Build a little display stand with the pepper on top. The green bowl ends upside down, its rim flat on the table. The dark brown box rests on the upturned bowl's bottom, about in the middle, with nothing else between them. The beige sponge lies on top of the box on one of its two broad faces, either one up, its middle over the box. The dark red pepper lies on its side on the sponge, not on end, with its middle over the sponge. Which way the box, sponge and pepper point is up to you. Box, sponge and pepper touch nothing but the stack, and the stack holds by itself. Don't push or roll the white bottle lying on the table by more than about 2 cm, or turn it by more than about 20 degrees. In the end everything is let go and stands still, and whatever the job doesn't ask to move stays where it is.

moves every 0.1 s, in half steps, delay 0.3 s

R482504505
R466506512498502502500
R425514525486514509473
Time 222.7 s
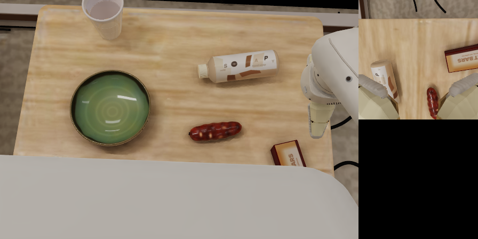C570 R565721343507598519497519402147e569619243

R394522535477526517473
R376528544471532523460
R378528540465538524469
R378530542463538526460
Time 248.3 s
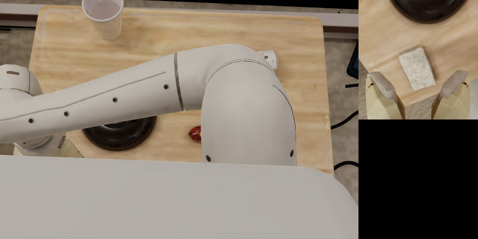C570 R428740315500600501591500458107e514634308

R500542494498490498500e483514513
R500518498e488500505
R500504496
hold
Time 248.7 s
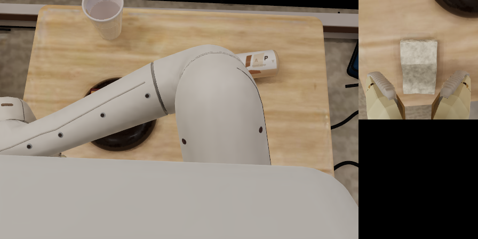C570 R424755310500600500599500485107e507641314

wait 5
R500512500
R500524498
R502544498
R502556500
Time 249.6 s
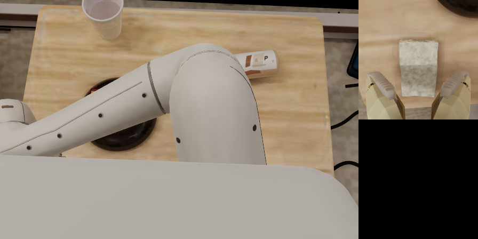C570 R424756310501600500599499487107e505642315

R504546498
R504532498
R502516500500500500460
R502508500500500500460
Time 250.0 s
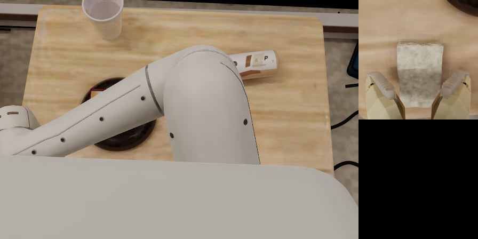C570 R424764309500600500599500487107e503646317

R500502502500502500460
R500502502500502500460
R502502500500502500460
R502502500500500500460
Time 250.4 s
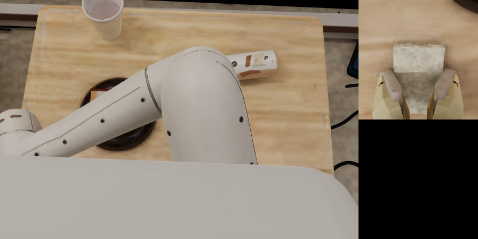C570 R424767309500600500599500487073e503647318

R500502502500500500460
R500490502
R502478502
R500448502502504500490
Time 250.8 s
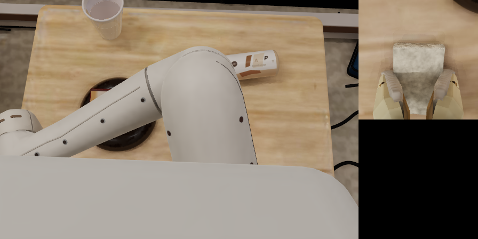C570 R424767309500600500599500487071e503647318

R500428504502506500490
R498436506502510502490
R498454506500512502490
R500476504500508500490
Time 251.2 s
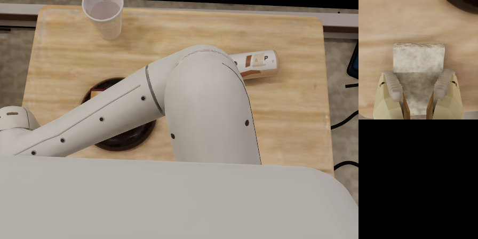C570 R424760309501600500599499486070e504644316

R500492504
hold
hold
hold
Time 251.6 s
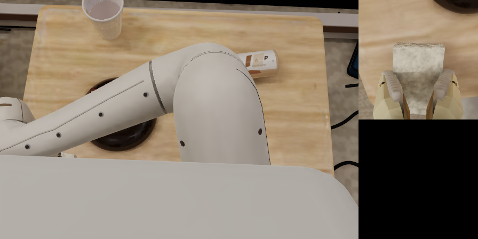C570 R424753309500600500598500481070e507639313

hold
R502476504500512500490
R502456506500524500490
R513424527500546500490
R530406545500562500490
R552428578502570502490
R567458599502572502490
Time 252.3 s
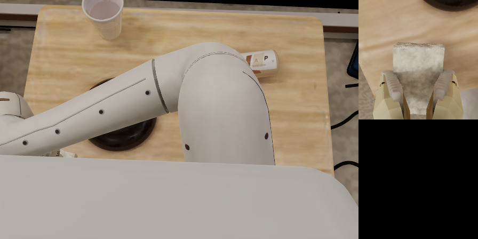C570 R425746310501600500594499467070e509636311

R581484608500574500490
R581494608500574500490e541490482
R581504606500574498490e534496488
R579504608502572498490
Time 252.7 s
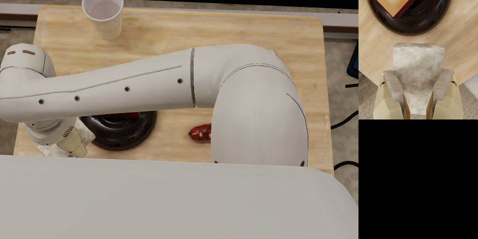C570 R436734325500600500566500425069e520630304

R562526583500548500490
R547546558498526500490
R523550529498512500490
R508546510
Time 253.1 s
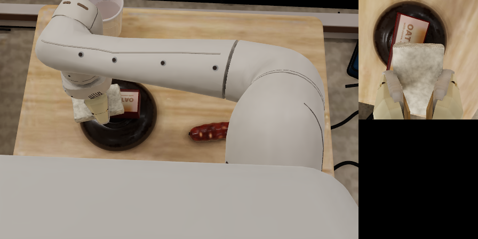C570 R451734346500600500521500402069e527631302

R502530500
R502520498
R502510500
R502506500
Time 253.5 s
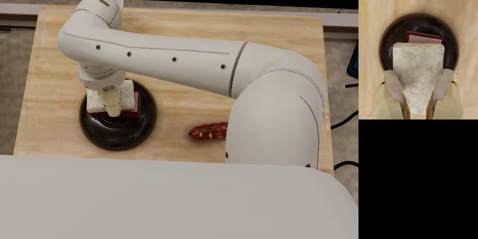C570 R456742352500600500513500401069e528635305

hold
R502504500
R502504500
hold
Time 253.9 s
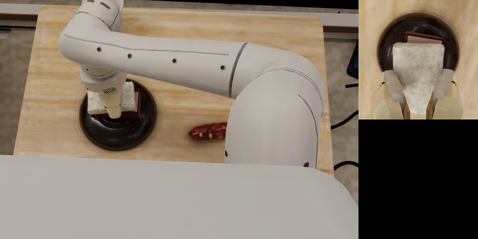C570 R456744351500600499513499401069e528636305

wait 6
R500500500500500500532
R500498500500500500532
R500498500500500500525
R500496500500500500507
R500478500
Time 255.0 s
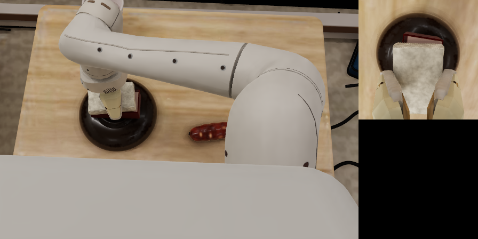C570 R456744351500600499513499401074e528636305

R502460500
R524428497
R546404494
R592432488502500500493
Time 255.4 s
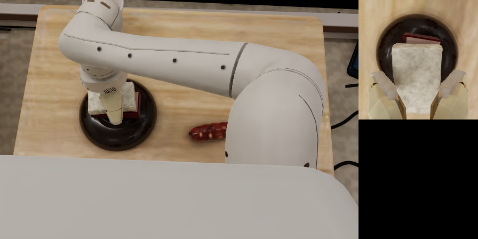C570 R456742351501600499513499401099e529635304

R621470478502500502493
R643500471500502500490
R645508471502502500493
R643516471500502500493
